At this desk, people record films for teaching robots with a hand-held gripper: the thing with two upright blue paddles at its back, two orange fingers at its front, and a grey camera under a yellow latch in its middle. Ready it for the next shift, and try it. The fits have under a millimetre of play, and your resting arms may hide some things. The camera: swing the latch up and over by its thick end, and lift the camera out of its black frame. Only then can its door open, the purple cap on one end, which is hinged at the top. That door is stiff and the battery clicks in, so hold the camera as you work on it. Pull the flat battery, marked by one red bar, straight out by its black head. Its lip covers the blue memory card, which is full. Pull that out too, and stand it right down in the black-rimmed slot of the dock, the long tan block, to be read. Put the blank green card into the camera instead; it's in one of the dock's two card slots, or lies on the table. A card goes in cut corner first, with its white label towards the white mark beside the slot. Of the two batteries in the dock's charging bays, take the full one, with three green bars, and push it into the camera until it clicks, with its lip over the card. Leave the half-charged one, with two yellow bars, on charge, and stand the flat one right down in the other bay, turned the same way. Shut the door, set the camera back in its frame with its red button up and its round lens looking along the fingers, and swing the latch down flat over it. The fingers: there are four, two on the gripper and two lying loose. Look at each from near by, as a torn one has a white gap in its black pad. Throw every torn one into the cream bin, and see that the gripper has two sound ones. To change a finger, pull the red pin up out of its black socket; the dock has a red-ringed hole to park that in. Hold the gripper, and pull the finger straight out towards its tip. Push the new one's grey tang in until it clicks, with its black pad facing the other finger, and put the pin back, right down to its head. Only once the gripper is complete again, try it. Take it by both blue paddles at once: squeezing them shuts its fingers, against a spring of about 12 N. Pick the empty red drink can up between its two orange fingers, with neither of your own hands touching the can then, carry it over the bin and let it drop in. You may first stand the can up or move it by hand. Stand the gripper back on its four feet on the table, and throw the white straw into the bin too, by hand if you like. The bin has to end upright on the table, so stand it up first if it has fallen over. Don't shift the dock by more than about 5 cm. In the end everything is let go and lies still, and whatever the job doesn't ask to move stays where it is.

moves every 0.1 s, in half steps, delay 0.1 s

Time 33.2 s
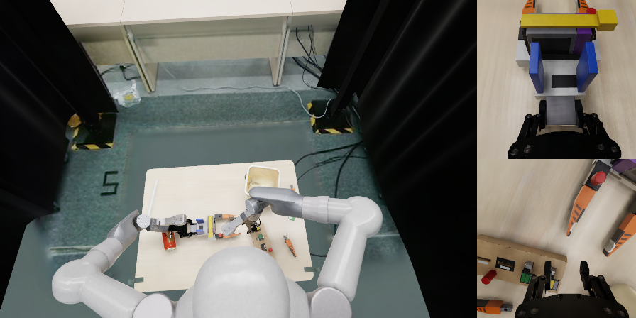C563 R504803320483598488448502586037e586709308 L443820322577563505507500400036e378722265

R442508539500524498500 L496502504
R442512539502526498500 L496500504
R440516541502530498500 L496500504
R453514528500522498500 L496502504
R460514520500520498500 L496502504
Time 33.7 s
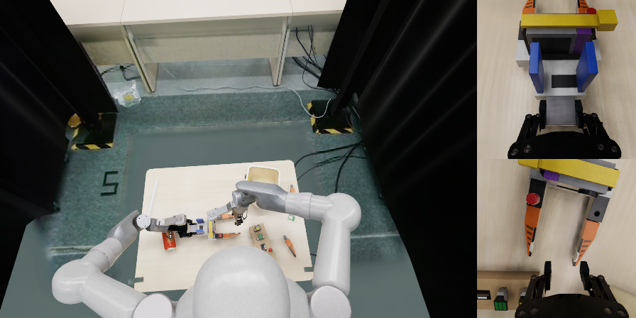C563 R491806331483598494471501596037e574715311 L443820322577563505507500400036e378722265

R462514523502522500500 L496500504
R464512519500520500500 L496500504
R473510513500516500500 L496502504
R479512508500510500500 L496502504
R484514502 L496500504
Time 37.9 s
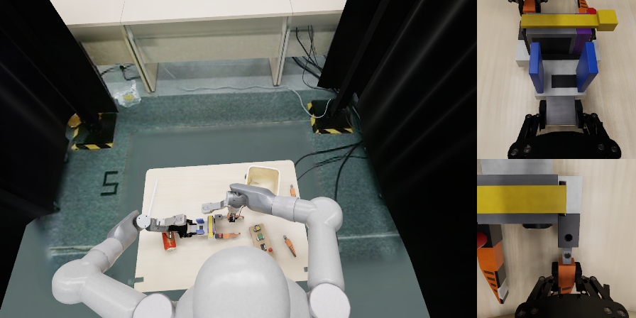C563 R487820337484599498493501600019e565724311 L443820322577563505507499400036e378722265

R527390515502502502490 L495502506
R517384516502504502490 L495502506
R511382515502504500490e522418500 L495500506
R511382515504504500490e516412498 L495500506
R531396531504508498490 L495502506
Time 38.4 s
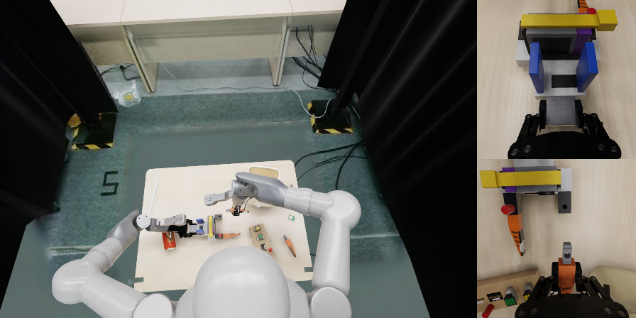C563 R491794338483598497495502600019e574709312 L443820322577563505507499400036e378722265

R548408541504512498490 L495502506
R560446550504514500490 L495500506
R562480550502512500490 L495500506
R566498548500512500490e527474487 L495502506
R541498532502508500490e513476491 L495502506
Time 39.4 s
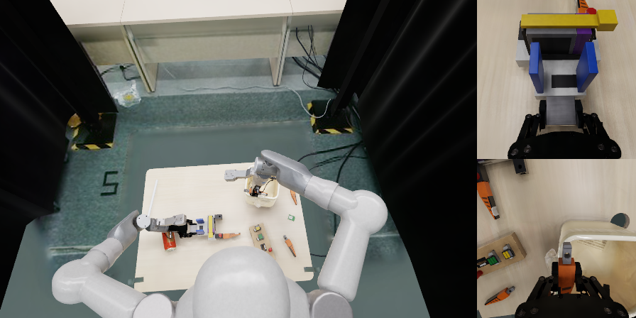C563 R513780355482598502511500599019e584695307 L443820322577563505507499400036e378722265

R525508516500504500490e502492498 L495500506
R519512514e500492498 L495502506
R517510514500504498490 L495502506
R511508509 L495500506
R509508507 L495500506
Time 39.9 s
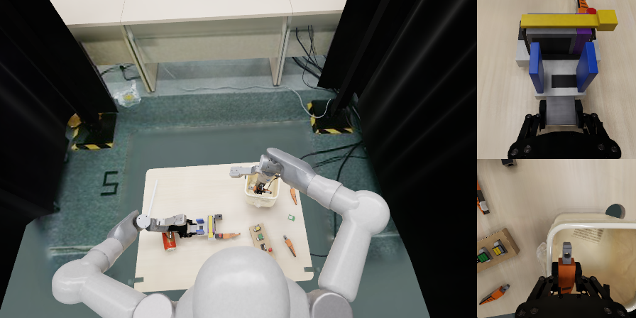C563 R517782358483598502514500599019e585694307 L443820322577563505507499400036e378722265

R512510505 L495502506
R511512507 L495502506
R510510505500502500490 L495500506
R508506503 L495500506
R506502501 L495502506
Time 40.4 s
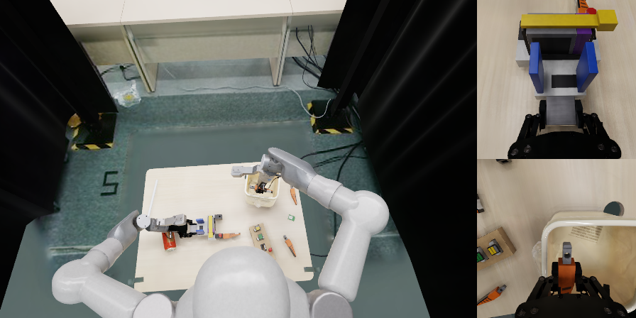C563 R519784359483598503515500599020e585695307 L443820322577563505507499400036e378722265

R504500500 L495502506
L495500506
L495500506
L495502506
L495502506
L495500506
L495500506
L495502506
L495502506
L495500506
L495500506
R500500500500500500517 L495502506
R500500500500500500517 L495502506
R500500500500500500514 L495500506
L495500506
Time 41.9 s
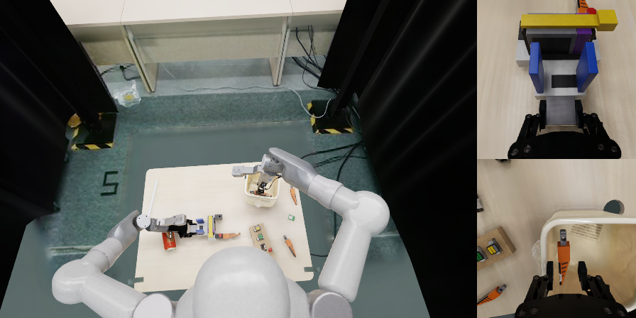C563 R519784359483598503515500599034e586695307 L443820322577563505507499400036e378722265

L495502506
L495502506
L495500506
R502476496 L495500506
R505452492500502500500 L495502506
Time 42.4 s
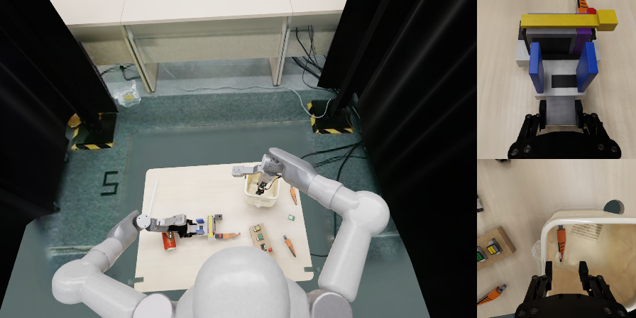C563 R519784359483598502515500599035e586695306 L443820322577563505507499400036e378722265

R505464468502512498505 L495502506
R501488442502522498505 L495500506
R499500430498520500500 L495500506
R501510430498520502500e540524482 L495502506
R505518430500522502500e534510479 L495502506
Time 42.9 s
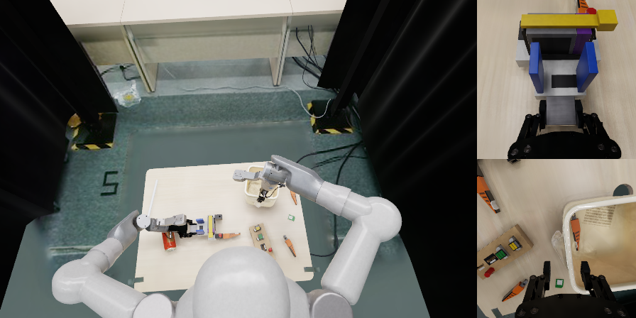C563 R521779348485599505530500595040e594695302 L443820322577563505507499400036e378722265

R511522431500522498500 L495500506
R518526435498522498500 L495500506
R522530436498522500500 L495502506
R524530440500524500500e524478476 L495502506
R530532443500522500500e518464476 L495500506
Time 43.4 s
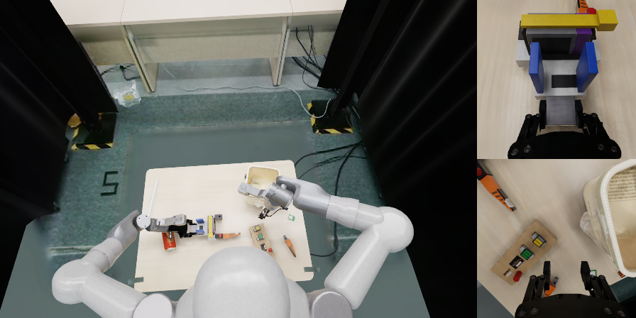C563 R524785331485599508551501586040e603699297 L443820322577563505507499400036e378722265

R539530451502522496500 L495500506
R539532451500524498500 L495502506
R539536451500522500500 L495502506
R543538454500522500500 L495500506
R545542452498524500500 L495500506
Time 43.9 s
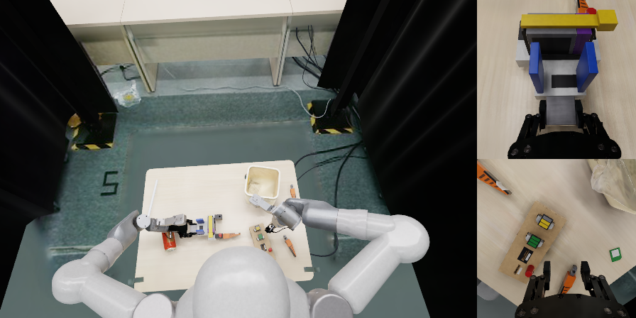C563 R533794319488599512568499574040e609696290 L443820322577563505507499400036e378722265

R527526468498514500500 L495502506
R529528473498512500500 L495502506
R541536474500518500500 L495500506
R552546465498522500500 L495500506
R530528477500512500500 L495502506
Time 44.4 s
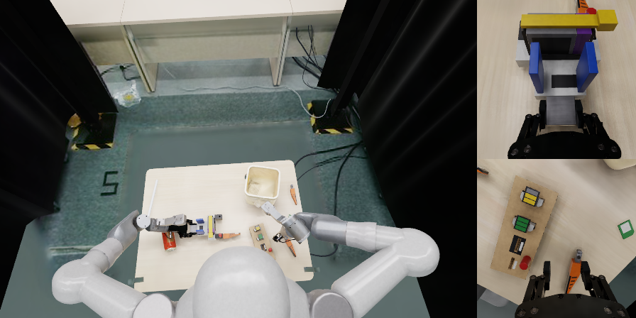C563 R543802311490599514579499562040e617701282 L443820322577563505507499400036e378722265

R530526479500510500500e526528462 L495502506
R536530481500512502500e528532454 L495500506
R538532475498514502500 L495500506
R528526481498512500500 L495502506
R522520484498510500500 L495502506
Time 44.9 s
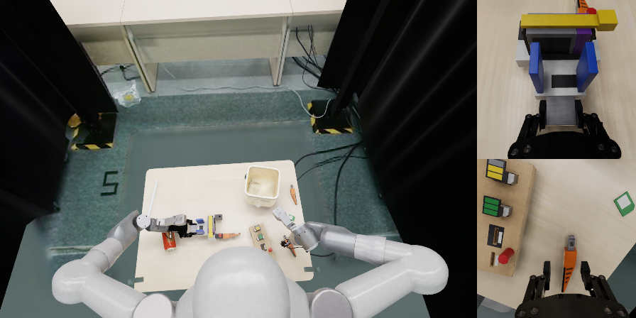C563 R551809307491598515585500553040e623707272 L443820322577563505507499400036e378722265

R515520491e508516483 L495500506
R509520495e505516488 L495500506
R504518496500502500500 L495502506
R504516498 L495502506
R504514498500502500500 L495500506
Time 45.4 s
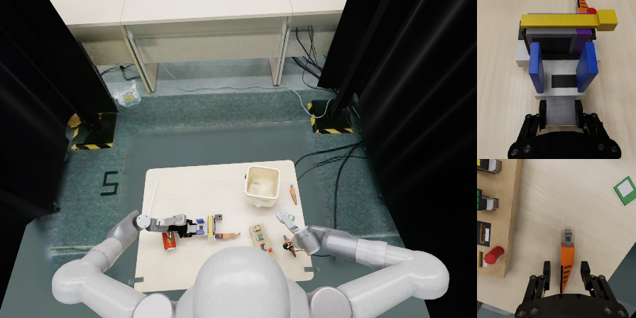C563 R554814305492598515587500550040e624710269 L443820322577563505507499400036e378722265

R504514496 L495500506
R504514498 L495502506
R502512498500502500500 L495502506
R500506498 L495500506
L495500506
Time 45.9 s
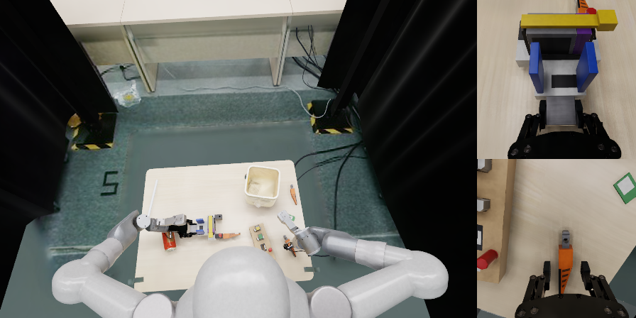C563 R555817305492598516588500548040e624711270 L443820322577563505507499400036e378722265

L495502506
L495502506
L495500506
L495500506
L495502506
L495502506
L495500506
L495500506
L495502506
L495502506
L495500506
R500512502 L495500506
R502522504 L495502506
R502526500 L495502506
R500518500498500500500 L495500506
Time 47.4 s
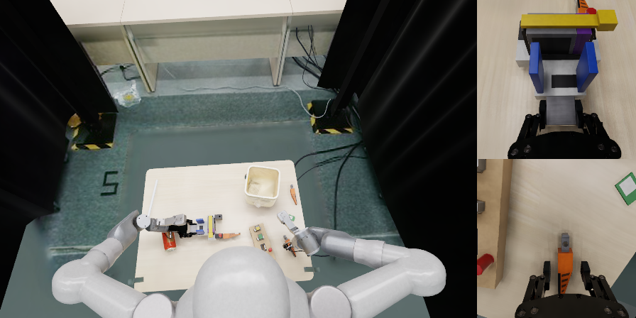C563 R555819306492598516588500548040e623711271 L443820322577563505507499400036e378722265

R498514500 L495500506
R498514502 L495502506
R498514500 L495502506
R500514500e500512500 L495500506
R500512500e500512498 L495500506
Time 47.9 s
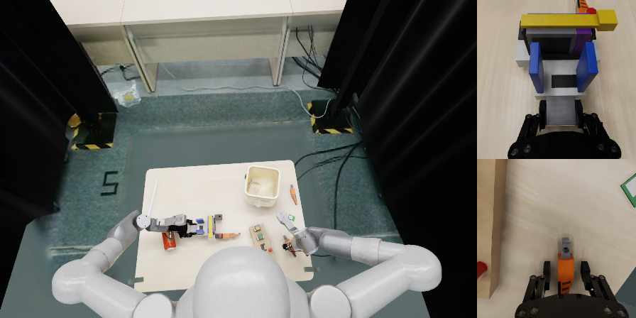C563 R555823306492599515588500548040e622713274 L443820322577563505507499400036e378722265

R500510500 L495502506
R500504500 L495502506
L495500506
L495500506
L495502506
L495502506
L495500506
L495500506
L495502506
L495502506
L495500506
L495500506
L495502506
L495502506
R500500500500500500460 L495500506
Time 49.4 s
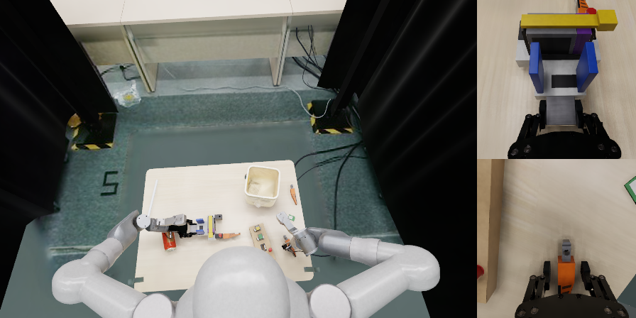C563 R555825306492599515588500548040e622714274 L443820322577563505507499400036e378722265

R500500500500500500460 L495500506
R500500500500500500473 L495502506
R500500500500500500481 L495500506
R500500500500500500481 L495500506
R500500500500500500481 L495502506
R496476502500498500490 L495502506
R494450503500496500490 L495500506
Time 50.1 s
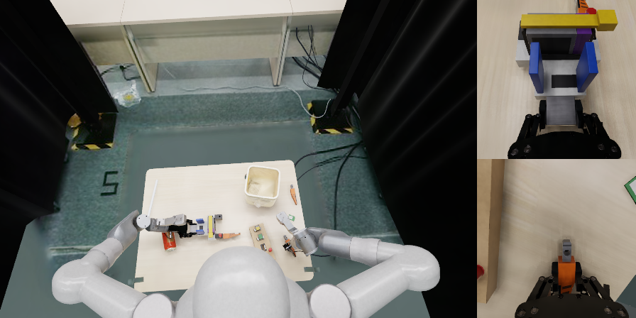C563 R555824306492599515588500548020e621714274 L443820322577563505507499400036e378722265

R464438525500484500490 L495500506
R436438542500472500490 L495502506
R427448547502468498490 L495502506
R438460542502472498490 L495500506
R444468535502474500490 L495500506
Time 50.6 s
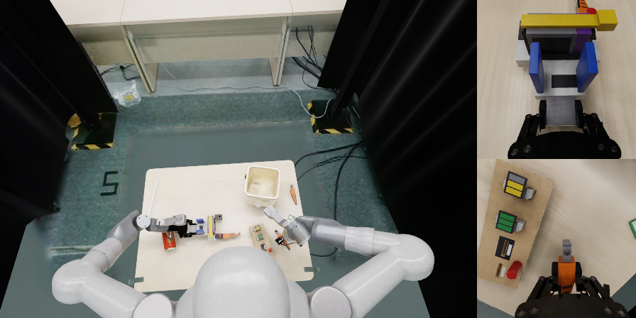C563 R543811311490599511577501564020e617710282 L443820322577563505507499400036e378722265

R442472535502474500490 L495502506
R440474537500472498490 L495502506
R444478535500476498490 L495500506
R442482537502476500490 L495500506
R438488536502472500490 L495502506
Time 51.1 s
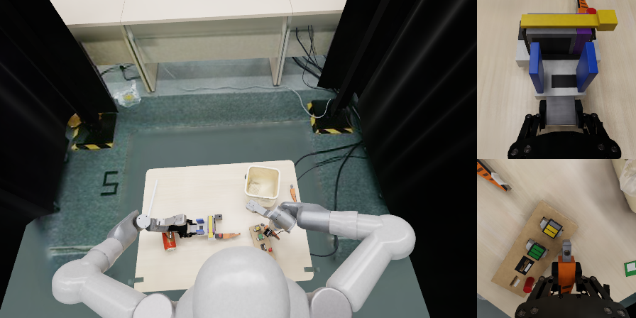C563 R529805319488599508560501580020e605707295 L443820322577563505507499400036e378722265

R445490533502476500490e442472543 L495502506
R445494531500476500490e436466542 L495500506
R444496539502472498490 L495500506
R449498533502478498490 L495502506
R447500529500478500490 L495502506
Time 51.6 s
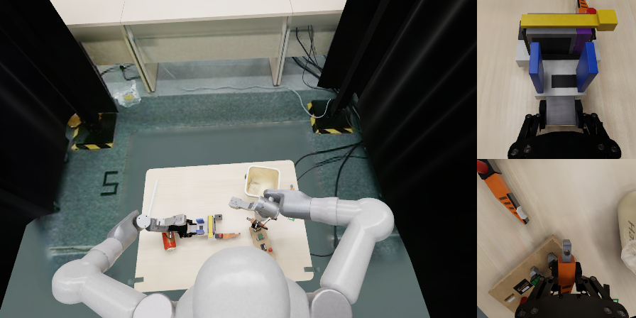C563 R514804327486599505540501592020e591703305 L443820322577563505507499400036e378722265

R441504533500472500490e421468531 L495500506
R449506527500476500490e425464525 L495500506
R457516532504474498490 L495502506
R453530534502470500490 L495502506
R464526521500478500490 L495500506
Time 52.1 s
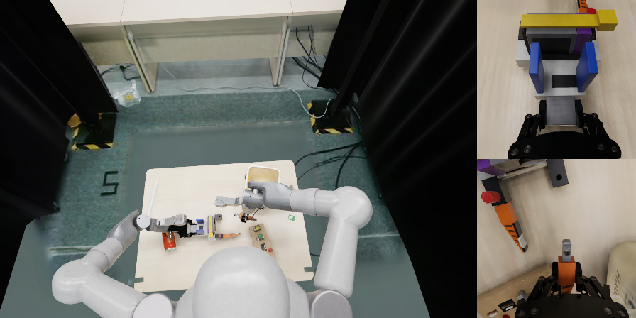C563 R500806334484599501516501599020e575699311 L443820322577563505507499400036e378722265

R481536512500484498490 L495500506
R485546511502482500490 L495502506
R485548507500484500490 L495502506
R489538505500488500490 L495500506
R494528503500490500490 L495500506
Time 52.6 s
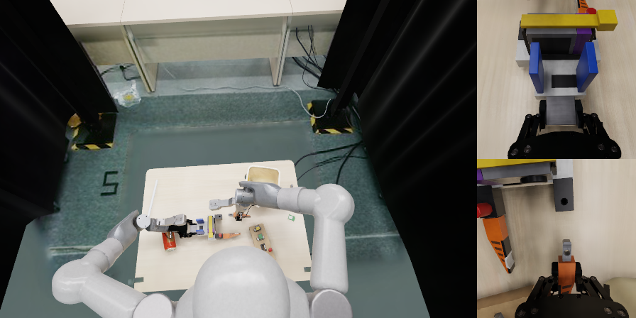C563 R494815337483599499500501600020e564703313 L443820322577563505507499400036e378722265

R492518501500494498490 L495502506
R488514501500496498490 L495502506
R486510501e496524502 L495500506
R490510501e500526500 L495500506
R488508499498500502490 L495502506
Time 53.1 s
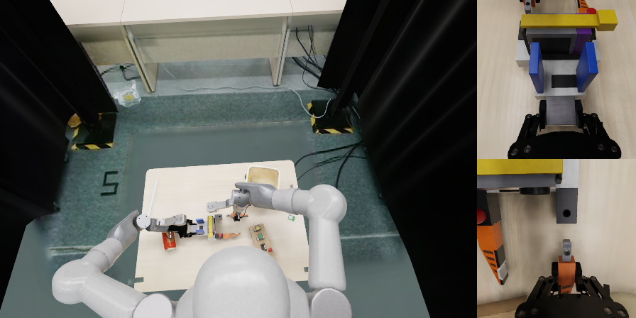C563 R491819338484599499495501600020e560707314 L443820322577563505507499400036e378722265

R490508501 L495502506
R488506501500496500490 L495500506
R490506499 L495500506
R496504502 L495502506
Re506508501 L495502506
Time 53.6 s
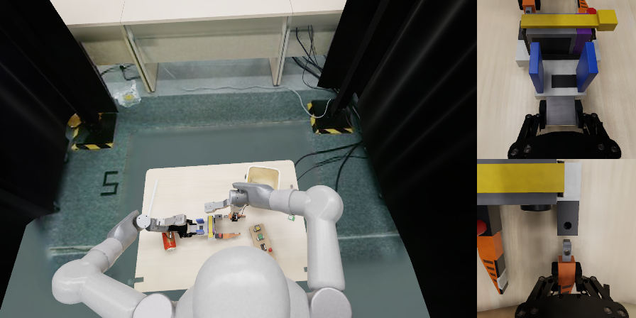C563 R488820337483599498493501600020e559709314 L443820322577563505507499400036e378722265

Re506508501 L495500506
L495500506
L495502506
L495500506
L495500506
L495502506
L495502506
L495500506
L495500506
L495502506
L495502506
R494500499502500500490 L495500506
R490502497504498500490 L495500506
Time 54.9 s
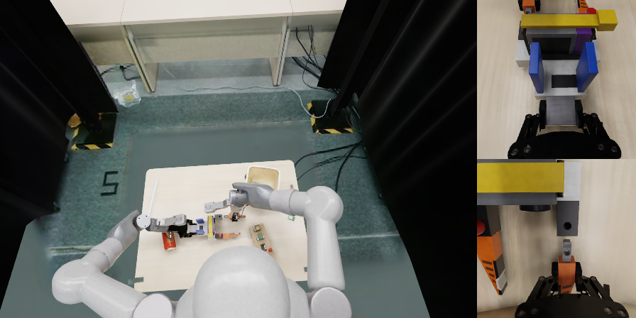C563 R488821338484599498493501600020e559710314 L443820322577563505507499400036e378722265

R490502495 L495502506
R493500493 L495502506
R496500498 L495500506
L495500506
L495502506
L495502506
L495500506
L495500506
L495502506
L495502506
L495500506
L495500506
L495502506
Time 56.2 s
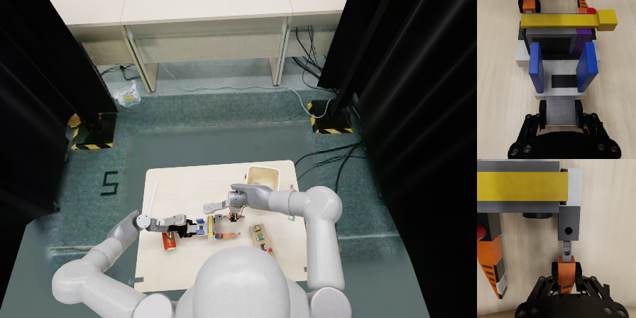C563 R487821337483599499492500600020e558710314 L443820322577563505507499400036e378722265

L495502506
R496500500 L495500506
R494500499 L495500506
R494498499 L495502506
R494498501 L495502506
R490498501 L495500506
R488500501e500514500 L495500506
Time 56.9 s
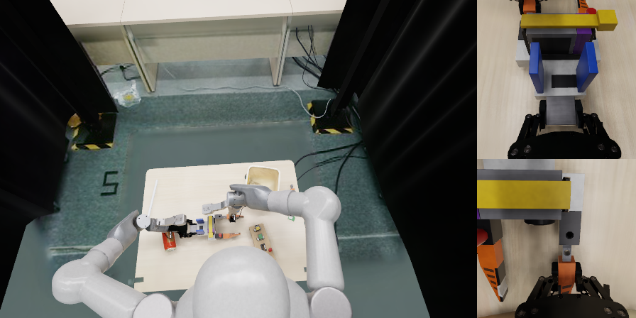C563 R486821337483599499492499600020e557711314 L443820322577563505507499400036e378722265

R490500499e504516498 L495502506
R494500497 L495502506
L495500506
L495500506
L495502506
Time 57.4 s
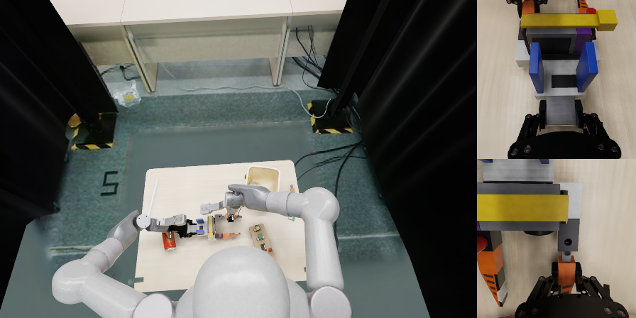C563 R484821337483599500492499600020e557713314 L443820322577563505507499400036e378722265

L495502506
L495500506
L495500506
L495502506
L495502506
L495500506
L495500506
L495502506
L495502506
R492500499 L495500506
R484500499 L495500506
R480500498 L495502506
R482500498 L495502506
R488500499 L495500506
R486500499e502514498 L495500506
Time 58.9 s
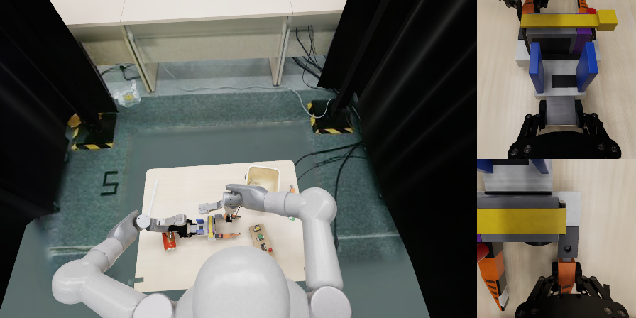C563 R482821337484599499492500600020e555714313 L443820322577563505507499400036e378722265

R484500499e500518498 L495500506
R484500499 L495502506
R490500499 L495502506
R494500499 L495500506
R496500500 L495500506
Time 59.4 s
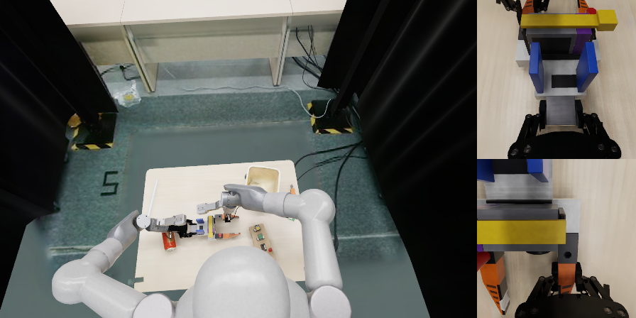C563 R480821337484599499493500600020e555716313 L443820322577563505507499400036e378722265

R498500500 L495502506
R498500500502498502514 L495500506
R498500500502500502513 L495500506
R498500500502500502511 L495502506
L495500506
R500500504 L495500506
R498500504 L495502506
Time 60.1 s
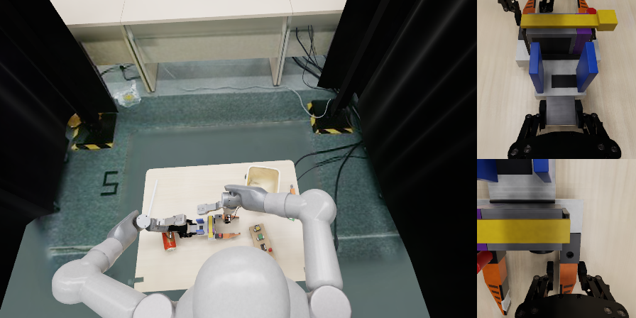C563 R480821336483598499492500600032e556716313 L443820322577563505507499400036e378722265

R498500504 L495500506
L495500506
L495502506
L495502506
L495500506
L495500506
L495500506
L495502506
L495502506
L495500506
L495500506
L495502506
L495502506
L495500506
R506472501 L495500506
R510446501 L495500506
R531434489498484500500 L495500506
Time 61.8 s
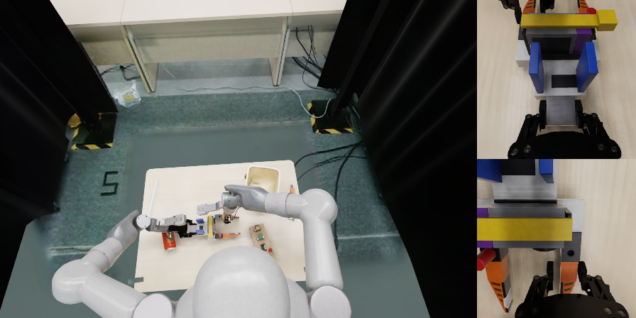C563 R480818336483598499492499600032e557714313 L443820322577563505507499400036e378722265

R551438473498470502500 L495502506
R563452470500466502492 L495502506
R563462470500466500492 L495500506
R546476478498478500495 L495500506
R546482476498480500500 L495500506
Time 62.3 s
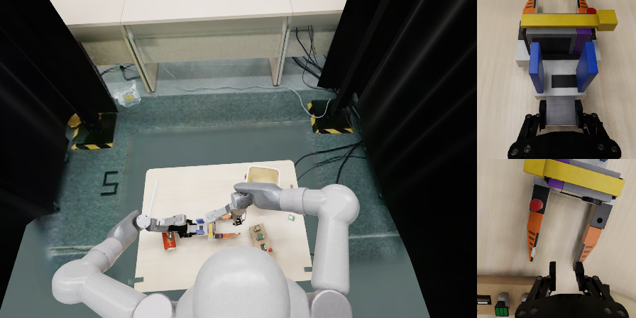C563 R492806328482598493466501594025e569701312 L443820322577563505507499400036e378722265

R557484467498474502500 L495500506
R555486469498476502500e550480485 L495502506
R555490469500480502500 L495502506
R558494461498478502500 L495500506
R564496458498478502500 L495500506
